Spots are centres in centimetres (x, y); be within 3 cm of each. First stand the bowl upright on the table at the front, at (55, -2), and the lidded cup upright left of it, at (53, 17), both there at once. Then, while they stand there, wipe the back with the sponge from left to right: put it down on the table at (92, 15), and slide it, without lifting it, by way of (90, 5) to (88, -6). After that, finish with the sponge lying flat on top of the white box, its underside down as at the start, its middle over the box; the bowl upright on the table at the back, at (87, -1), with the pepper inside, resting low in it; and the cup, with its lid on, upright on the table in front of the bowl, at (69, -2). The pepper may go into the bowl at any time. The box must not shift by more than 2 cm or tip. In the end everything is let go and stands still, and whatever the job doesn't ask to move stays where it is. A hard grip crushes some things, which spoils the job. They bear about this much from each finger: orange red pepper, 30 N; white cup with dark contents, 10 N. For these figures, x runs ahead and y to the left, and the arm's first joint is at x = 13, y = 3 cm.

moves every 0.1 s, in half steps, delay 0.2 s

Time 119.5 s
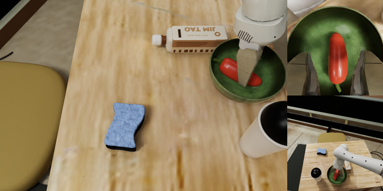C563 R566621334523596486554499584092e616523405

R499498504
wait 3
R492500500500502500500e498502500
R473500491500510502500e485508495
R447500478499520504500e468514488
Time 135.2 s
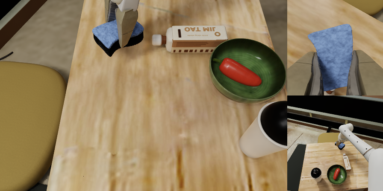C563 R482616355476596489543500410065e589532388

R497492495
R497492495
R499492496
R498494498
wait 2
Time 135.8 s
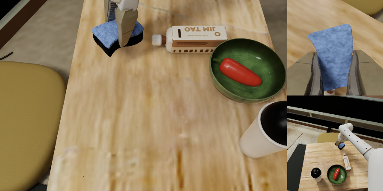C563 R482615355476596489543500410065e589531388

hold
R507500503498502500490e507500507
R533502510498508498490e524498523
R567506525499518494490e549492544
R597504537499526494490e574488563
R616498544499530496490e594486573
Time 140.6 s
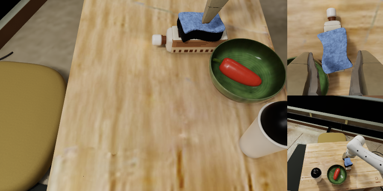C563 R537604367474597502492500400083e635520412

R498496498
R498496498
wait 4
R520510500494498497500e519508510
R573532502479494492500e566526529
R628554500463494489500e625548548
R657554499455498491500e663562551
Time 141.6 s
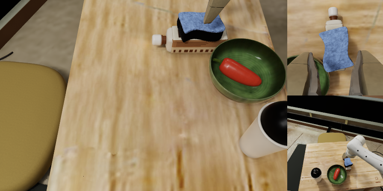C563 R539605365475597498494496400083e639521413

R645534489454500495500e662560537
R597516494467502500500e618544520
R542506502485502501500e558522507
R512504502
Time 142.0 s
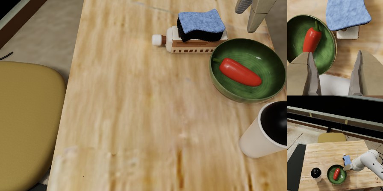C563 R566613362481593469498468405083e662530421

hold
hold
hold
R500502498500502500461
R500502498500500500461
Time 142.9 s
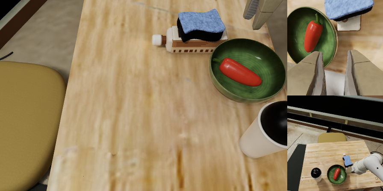C563 R569613362480592466497465406046e668533422

R495524495e489522506
R484574479e465570514
R478614455e446610518
R483600448e449600513
R495552464e473554505
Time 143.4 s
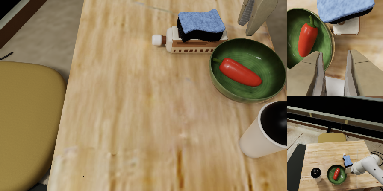C563 R566622361479592468496466406046e666539423

R499514485
R499500496
R499500496
hold
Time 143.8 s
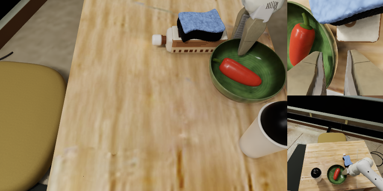C563 R565632356480592466497465406046e661550424

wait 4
R500500500500500500460
R500502500500500500460
R500502500500500500469
R500500498500500500487
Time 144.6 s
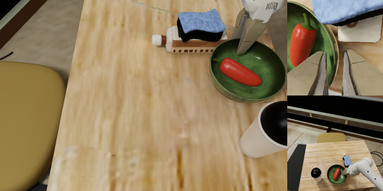C563 R565632356480592466497465406023e660550424

R500498498500500500488
R500498498500500500488
R498472502500500500488e501472496
R497414504e506414489
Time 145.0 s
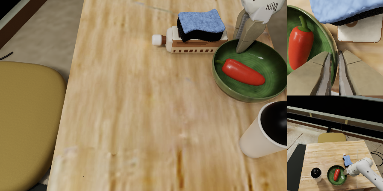C563 R565632356480592466497465406013e660549424

R495366505e512368478
R490378508e515382474
R490434508e509438485
R495478507
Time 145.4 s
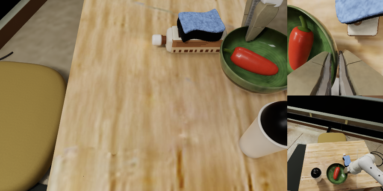C563 R566616355482592465497464407013e661536422

R495494503
R496494501
R495494503
R495494503
R498496502
hold
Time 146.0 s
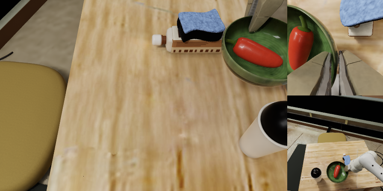C563 R566611356481592466497465406013e662530420

hold
R485496501e492504500
R448488504499504506490e467512500
R397482507498508510490e435528500
R355478505498514510490e401542495
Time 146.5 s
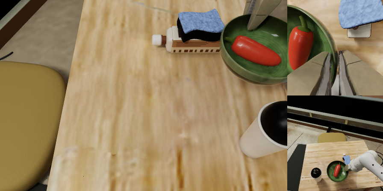C563 R563610357479592467497465406013e660530420

R328482504496518509490e374552486
R317494498495520507490e362558476
R319512498495522503490e354564464
R332532493494522497490e354566452
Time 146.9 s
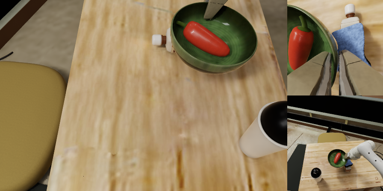C563 R533606361468590469487464408013e642538418

R352552486496524491490e362564443
R379568483498524489490e377560438
R408570478498518487490e401552442
R439562480498512487490e426540451
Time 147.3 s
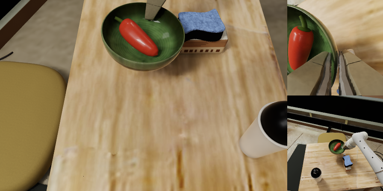C563 R501612364464590475469463412013e617549410

R465542481500508492490e453524467
R487520485e480510486
R498506491
R501502496
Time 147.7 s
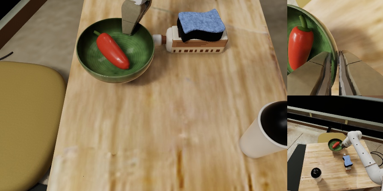C563 R490621362468592477459465416013e604556402

R501502496
R501502496
R501502496
hold
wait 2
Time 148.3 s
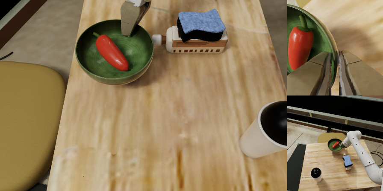C563 R489622362468592477459465416013e603557402

hold
R500522500e500514500
R500560500e500536500
R500572498e500544500
R503544496e502526500
R500512498
hold
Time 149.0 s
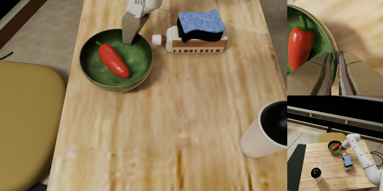C563 R490631362468592478459465416013e603561402

hold
hold
R500498498500500500540
R500498498500500500540
R502500502500500500540
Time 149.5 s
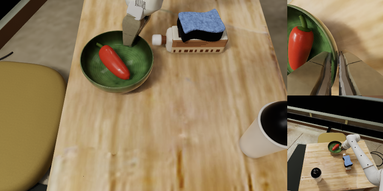C563 R490632362468592477459465416017e603562402

R502504502500500500540
R502504502500500500540
R502502502500500500535
R502502502500500500519
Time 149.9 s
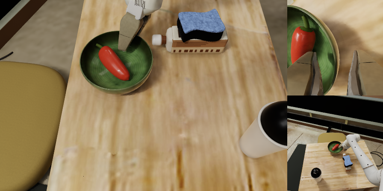C563 R489631361468592477459465416076e603562402

R502502502500500500507
hold
hold
hold
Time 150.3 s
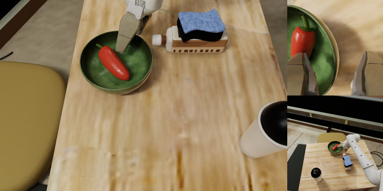C563 R489631361468592477459465416103e604561402

R512462510e511478508
R536392527e536434525
R542366538e543418529
R521414530e528448515
R506474513
R502496500
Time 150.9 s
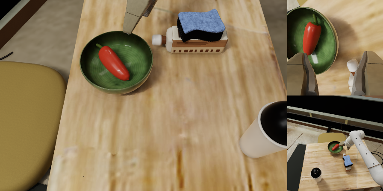C563 R495615365468592476459464416103e608553405

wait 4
R500496498500498500500e502498500
R503494494501492506500e509498506
R509490487500482512500e524498515
R519488483499474518500e538498524
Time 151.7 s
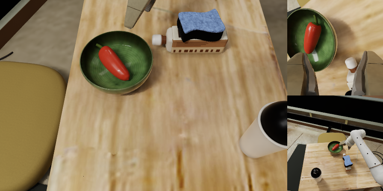C563 R496613365468592476461464415103e610551406

R528486479498470522500e551496530
R540484473499466526500e563496534
R551480467500462531500e573496536
R564480461500458535500e582498538
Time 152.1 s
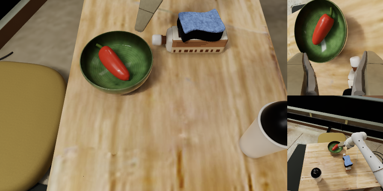C563 R500610360461586468484459410103e618551411

R575480457499456536500e591496538
R589482452499458536500e597496535
R600484446499460538500e604496532
R610486444496460540500e610496529
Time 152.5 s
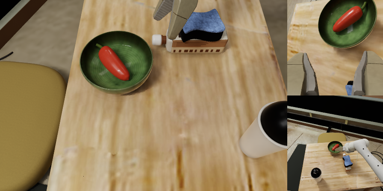C563 R513605348452574453525460412103e634550418

R619488443497464538500e612496523
R625490444497470536500e613496517
R625492442497474536500e612498511
R624496446496478534500e611498507
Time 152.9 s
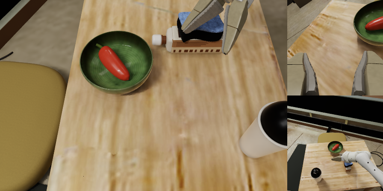C563 R535601334449558436560470425103e654549423

R620496449496482532500e604496501
R612498456496486530500e598496496
R601500460497490526500e589498493
R588504466496494520500e577498490
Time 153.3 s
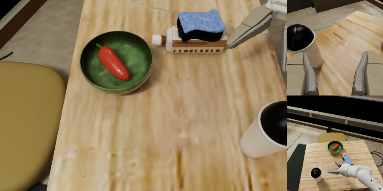C563 R559599321448543426577486438103e674549424

R575502469497496518500e567498490
R561504477499498514500e555498490
R546504484500500510500e542498492
R526502493e525500495
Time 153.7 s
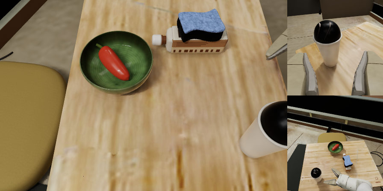C563 R576599313446533422582497442103e688548423

R510502500e511500498
hold
hold
hold
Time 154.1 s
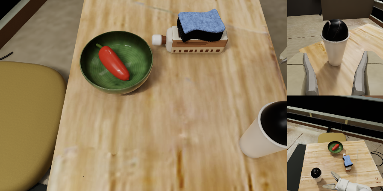C563 R581599312445531422582500442103e693548422

hold
R498502498e496508501
R493508493500498500500e487520506
R489516482e472534509
R481524472498496500500e455548512
R478530465500494500500e442560513
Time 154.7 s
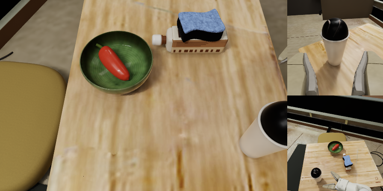C563 R580600311445532423582500442103e692551422

R473538458e435570512
R470538454e429576507
R469540447e426580502
R469540447e427580498
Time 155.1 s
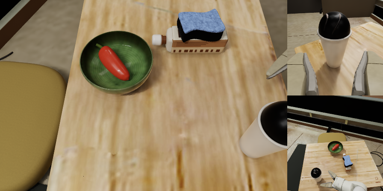C563 R575607306446532422582501443103e682561424

R471540448e430578493
R473538450496500499500e437574490
R476536453e443566487
R482532458498500500500e454556487
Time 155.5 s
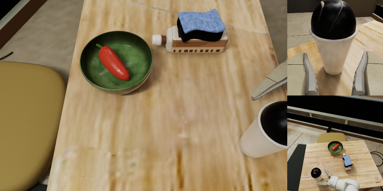C563 R568615297446532422582501443103e669576424

R486524467498502498500e463544489
R494514478e477528492
R498506487e489512496
R497502495
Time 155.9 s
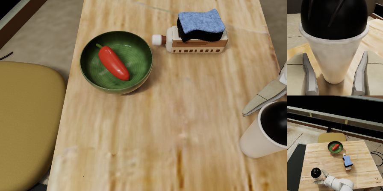C563 R565620291445531423582500442103e661585422

hold
hold
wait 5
R500500498500500500482
R500500498500500500482
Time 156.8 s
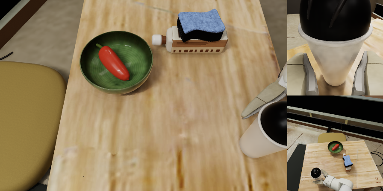C563 R564620290445531422582500442103e660586421

R500500500500500500489
hold
hold
hold
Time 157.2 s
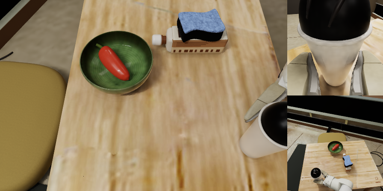C563 R565620289445531422582499442087e660586421

R500498502e500496502
R495494507500502500500e497484504
R489486514502506500500e493466507
R484478519504508501500e490448510
R484470521504506501500e488434512
R481462525504508501500e488420510
R481454527504510501500e488410510
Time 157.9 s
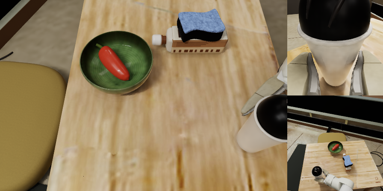C563 R562617293442532425579499438087e659579423

R483448523504508503500e489402506
R484442519503508505500e489398502
R489440516503506505500e493396497
R494440509501504504500e495396493
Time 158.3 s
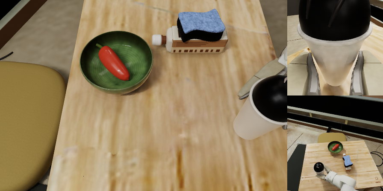C563 R558608298436533430574498432087e656562424

R495440505e496398489
R500446502502500502500e499406485
R502452500e501414484
R505458497e501426484
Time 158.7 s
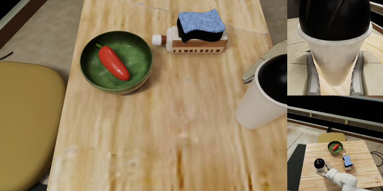C563 R556597300434532432571498430087e655543423

R505466493502500502500e501438484
R505474493e500454488
R507484495e501472492
R505492497e503488496
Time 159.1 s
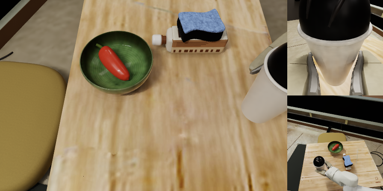C563 R556589300433531433570498429087e656530420

R503496496
hold
hold
hold
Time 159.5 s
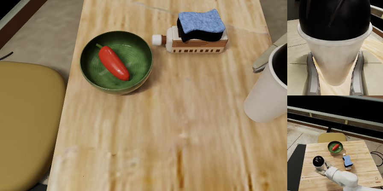C563 R557588299433531433571499429087e656529419

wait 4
R488506510500504502500e499518506
R457520533499516504500e491560515
R418542566497534506500e483616525
R395566594495548505500e481662525
R395594612494556501500e484692517
R410616619493560497500e491700502
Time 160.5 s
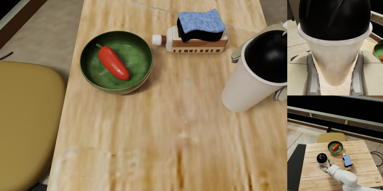C563 R545593309421529445558504418087e654542422

R438624610493556493500e500686488
R467616589494546491500e506652481
R488582553495530493500e507598483
R499540518497512495500e502546490
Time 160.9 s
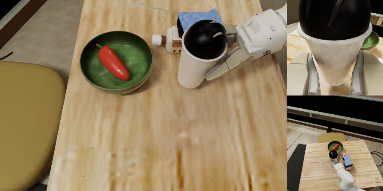C563 R529613333406528481521502402087e653575423

R500512500
R498504500
R498504502
R498504502
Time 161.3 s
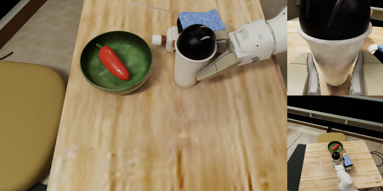C563 R528620338405530488512500401087e654586421

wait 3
R502500500500500500518
R502500500500500500518
R502500500500500500511e516530493
Re516530493
